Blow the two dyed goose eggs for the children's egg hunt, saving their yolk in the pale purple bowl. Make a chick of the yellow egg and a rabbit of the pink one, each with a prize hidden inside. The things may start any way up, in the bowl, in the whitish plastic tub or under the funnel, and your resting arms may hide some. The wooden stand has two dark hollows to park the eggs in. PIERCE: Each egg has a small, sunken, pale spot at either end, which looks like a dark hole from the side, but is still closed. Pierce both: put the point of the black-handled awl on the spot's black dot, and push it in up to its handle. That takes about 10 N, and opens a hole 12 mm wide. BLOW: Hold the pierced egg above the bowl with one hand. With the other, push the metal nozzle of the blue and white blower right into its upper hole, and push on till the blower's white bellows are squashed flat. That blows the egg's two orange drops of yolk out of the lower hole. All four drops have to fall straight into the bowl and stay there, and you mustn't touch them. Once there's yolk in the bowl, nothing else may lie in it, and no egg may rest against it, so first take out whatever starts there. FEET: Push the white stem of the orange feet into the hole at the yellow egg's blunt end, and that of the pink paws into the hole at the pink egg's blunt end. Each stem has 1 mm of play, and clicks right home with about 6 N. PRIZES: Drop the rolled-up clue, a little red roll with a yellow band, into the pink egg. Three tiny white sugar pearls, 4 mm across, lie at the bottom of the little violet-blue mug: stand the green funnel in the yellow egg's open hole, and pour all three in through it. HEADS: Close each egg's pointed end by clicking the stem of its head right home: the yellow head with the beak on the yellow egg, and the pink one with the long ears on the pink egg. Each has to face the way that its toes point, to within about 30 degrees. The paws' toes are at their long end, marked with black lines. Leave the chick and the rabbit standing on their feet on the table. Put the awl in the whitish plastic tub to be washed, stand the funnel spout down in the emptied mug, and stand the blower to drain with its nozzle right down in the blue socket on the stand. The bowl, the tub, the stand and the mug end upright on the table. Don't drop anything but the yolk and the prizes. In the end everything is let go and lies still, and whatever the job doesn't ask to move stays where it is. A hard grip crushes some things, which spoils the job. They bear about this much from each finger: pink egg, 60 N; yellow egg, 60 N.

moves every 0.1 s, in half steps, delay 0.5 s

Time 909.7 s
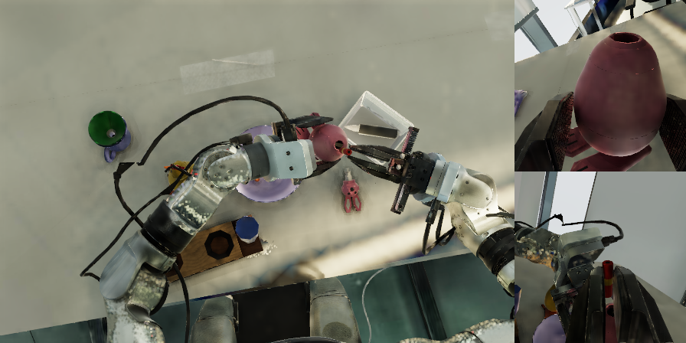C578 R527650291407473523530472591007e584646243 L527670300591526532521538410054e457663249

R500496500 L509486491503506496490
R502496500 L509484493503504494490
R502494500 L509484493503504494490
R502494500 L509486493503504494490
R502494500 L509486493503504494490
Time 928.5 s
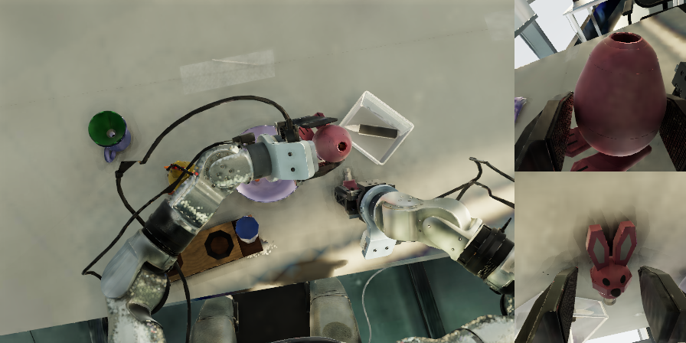C578 R538704289475589539404481481045e583647245 L528669299592524530519539410054e457663250

R496500497500498500472
hold
hold
hold
hold
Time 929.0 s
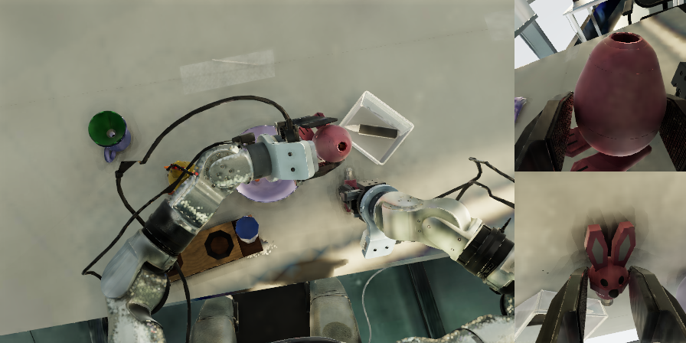C578 R537704289475588540404482481029e582647245 L528669299592524530519539410054e457663250

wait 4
R502472498498500502490
R503446494497500504490
R502424486492500511490
R499418480488500514490
R497432481488500514490
R495432477485500518490
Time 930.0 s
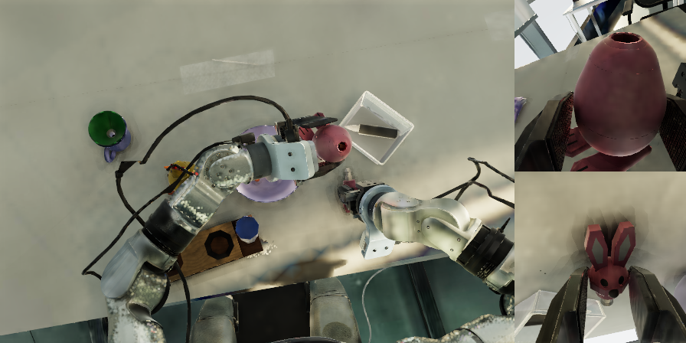C578 R537703289476588540404482480029e583645245 L528669299592524530519539410054e457663250

R500428474483500520490
R504420472483500520490
R503420470481500521490 L501496492505506505490
R503418470481502521490 L504490486513512508490
R503418470480502523490 L505488481520518513490
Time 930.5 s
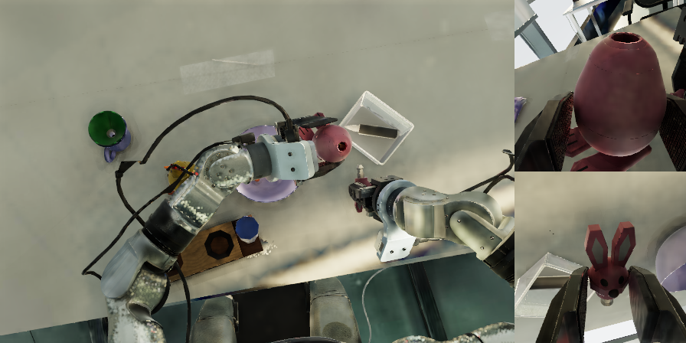C578 R539688286470589534405475481029e585635241 L528669299592524530519539410054e457663250

R505418470478502523490 L505490479522520514490
R505416468476500523490 L503494478522522515490
R502420472479500521490 L503494478520520515490
R497428465474500524490 L499496480524520518490
R492436458470502526490 L497500477525522520490
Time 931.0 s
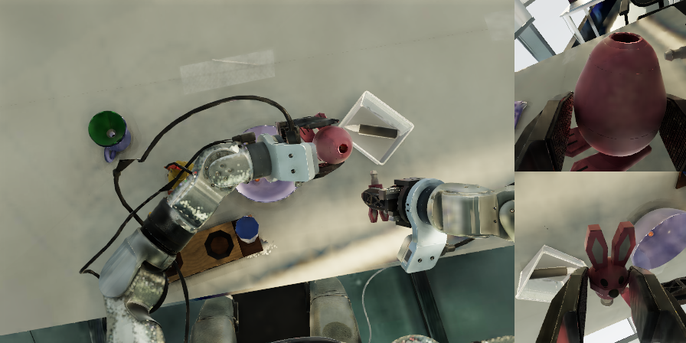C578 R541671280459588523409461486029e585626237 L528667298593525527513545412054e457662250

R483452453463502529490 L498500473529528523490
R477466450463500529490 L494504475529528525490
R471482451462500527490 L487508480526524526490
R467492452462500525490 L485512481526522528490
R450506458469502520490 L482514483526522530490
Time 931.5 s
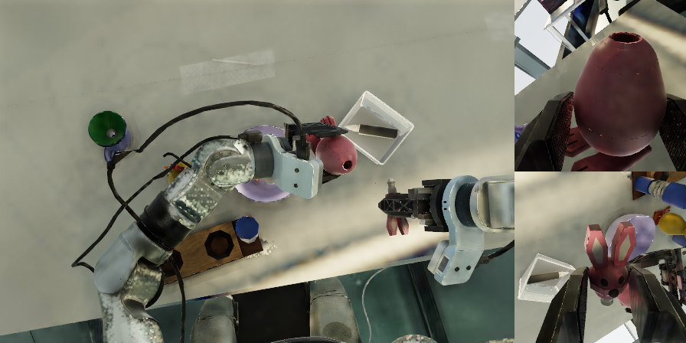C578 R542656273448585507414449494029e584624236 L529665293593533516493560420054e456658252

R438514466478502515490 L482514485526524528490
R454514481487502506490 L487512492517516519490
R461516492493502503490 L486512498514510516490
R462516500 L484510500512508516490
R459516502 L484508502511508518490
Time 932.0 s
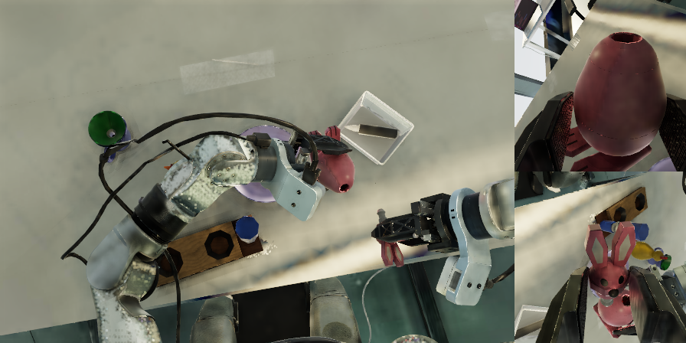C578 R535653262434574485425435509029e584624235 L527665288587549506465571439054e455653254

R465512503 L486508500510508514490
R479506503 L487508504507502509490
R486506510 L487508504507502509490
R488504514 L487506504506504511490
R487504516 L490506502506506511490
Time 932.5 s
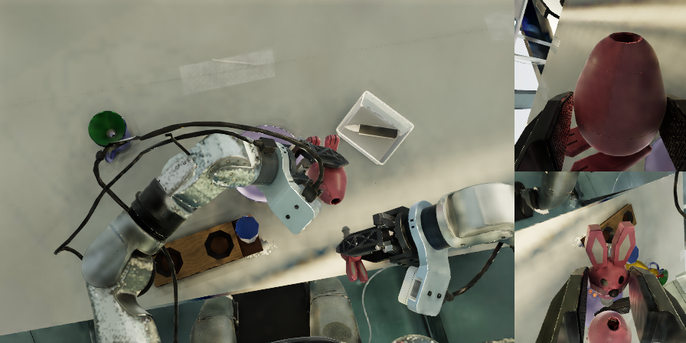C578 R525658259433572480426434514029e584625237 L524667285580560502448571453054e455650255

R491504517 L487506504506504511490
R491504517 L487506504507504509490
R491504517e498524516 L487506504507504509490
R494502513e498522512 L491504505505502507490
R496498512 L493504507503498505490
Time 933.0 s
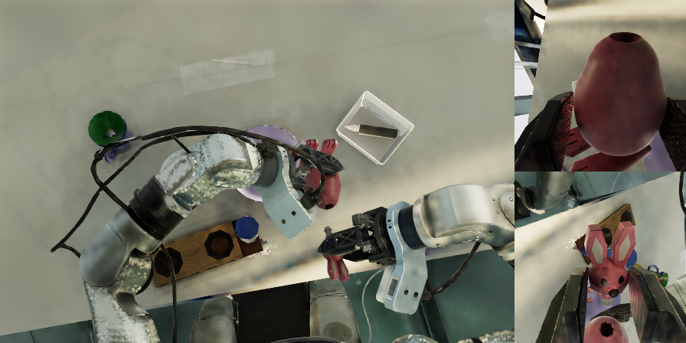C578 R521660260433572480426434513029e584629240 L522668284576565501440570460054e455648255

R498492510 L495502507
R501496506 L495500507
R501496504 L497500508
R499496504 L497500508
R499496504 L497500508
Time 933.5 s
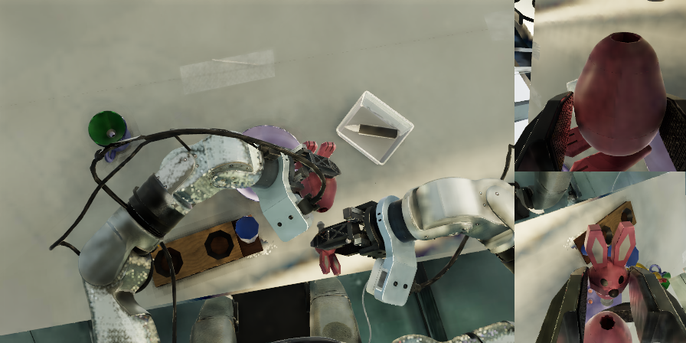C578 R519662262433572481426434514029e584632243 L521669284572569501435568466054e455647255

R499496504 L497500508
R499496504 L497500508
R499496504 L497500508
R499494504 L497500506
R499494504 L497500506
R499494504
R499494504
R499494504
R498494502
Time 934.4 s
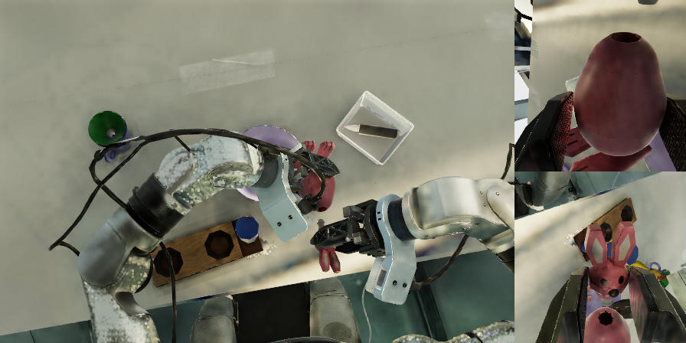C578 R519662262433572481426435514029e584633243 L521669284572570502435568466054e455647255

R498496500
hold
hold
R503498507
R504498511
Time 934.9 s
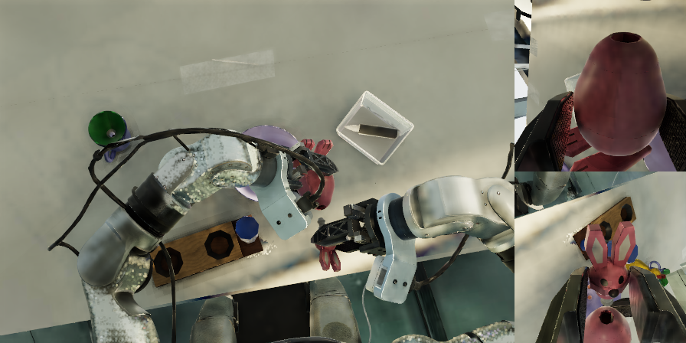C578 R519661262433572482426434514029e584633243 L520669285571570502435567465054e455647255

R504500511
R502500510
R500502512
R501502508
R501502504
hold
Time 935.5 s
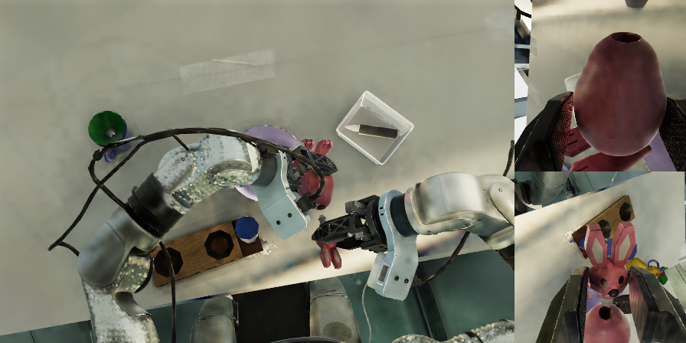C578 R520661264432571482426434514029e584633244 L520669285572570502435568465054e455647255

hold
hold
hold
hold
hold
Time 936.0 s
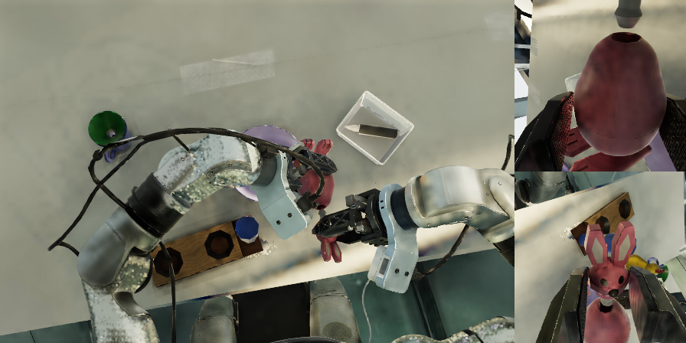C578 R520661265432571482427434514029e583634245 L521669285572570502435568465054e455647255

R500502502
R499502504
R499502508
R498504510
R498504510
R500506512
R500508516
R499510520
R499508522503504496490 L505498493498504500490
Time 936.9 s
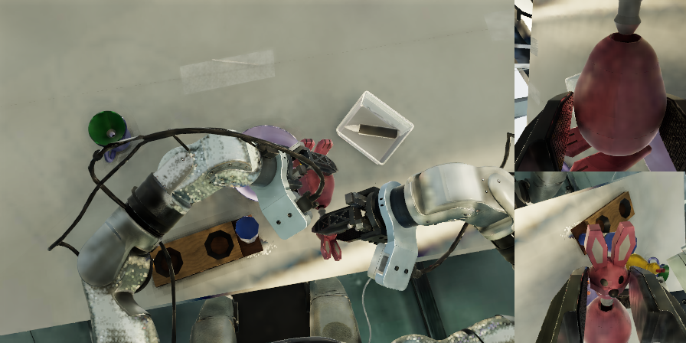C578 R519662266432571481427433514029e583635246 L521669285572570502435568465054e455647255

R501508520 L510496489498506498490
R501506518 L512492486499508496490
R503506519502506498490 L515492482499508496490
R503506521503508496490 L517490478499510494490
R503506521503508496490 L518488476499510494490
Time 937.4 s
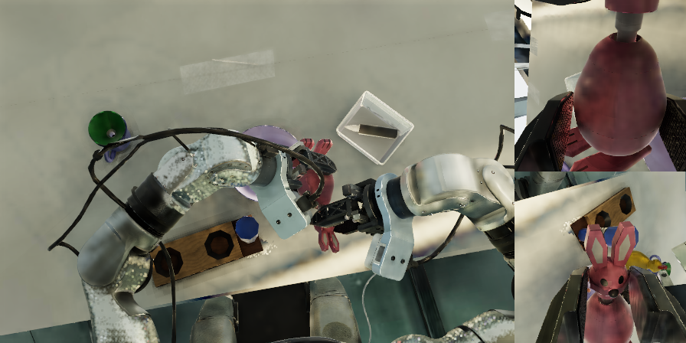C578 R519663269433571481426434514029e582637248 L520669285571570503435567465054e455647255

R503504519502508498490 L517488478499512494490
R504504517502508498490 L518488476499512494490
R504504517503508496490 L518488476499514492490
R504504517501508496490 L518488476499514492490
R504504517500508498490 L518488476499514492490
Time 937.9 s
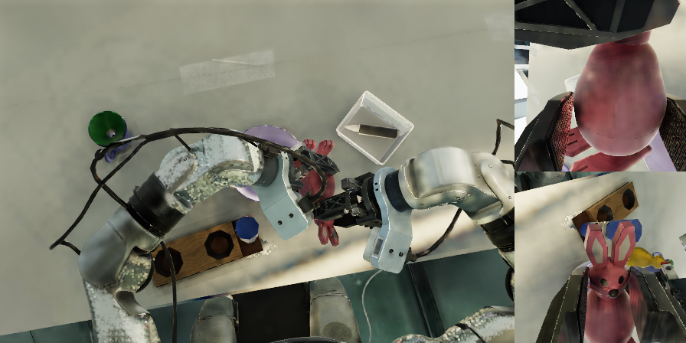C578 R519664271433572481426435514029e581638249 L521669285571570502435567465054e455647255

R504504517500510498490 L518488476499512492490
R504504515501510496490 L520488475499512494490
R504504515501510496490 L520488475499512494490
R502502510500508498490 L515492482499510494490
R501500504500504500490 L508494487501506496490
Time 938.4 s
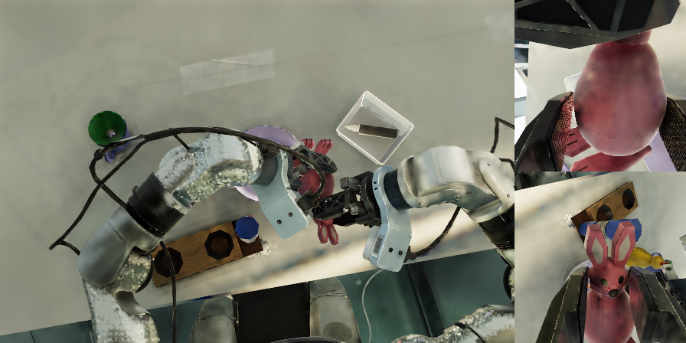C578 R519664271433572481426434513029e581639250 L520669285571570502435567465054e455647255

R500500500500502500490 L503498494500504498490
R498498498500500502490 L498500500500500500490
R498500498500500500514
R500500498500500500513
R500500500500500500510
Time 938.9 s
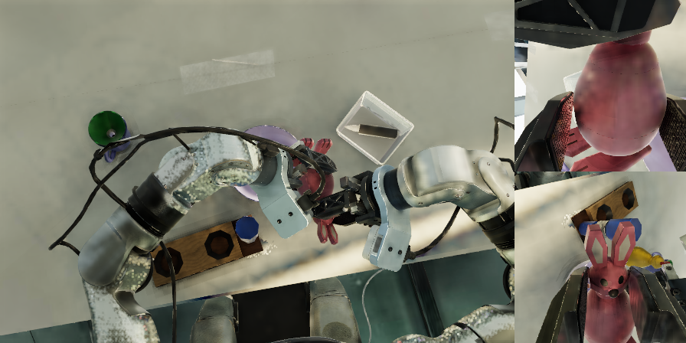C578 R519664271433572481426434513029e580639250 L520669285571570502435567464054e455647255

hold
hold
hold
hold
hold
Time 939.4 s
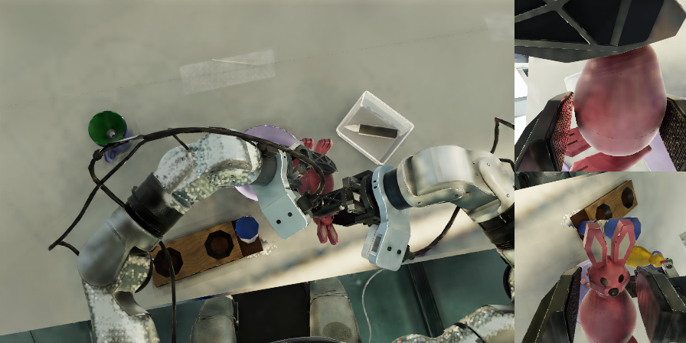C578 R519664271433572482426434514040e581638250 L520669285571570502435567465054e455647255

R511486496
R522472491
R532462491
R534460491
R538466504502508500500 L489482506493490491490
R540472514506512499500 L478464511485480481490
R545490539510522498500 L474450514480472473490
R548504556513530496500 L474446512476472470490
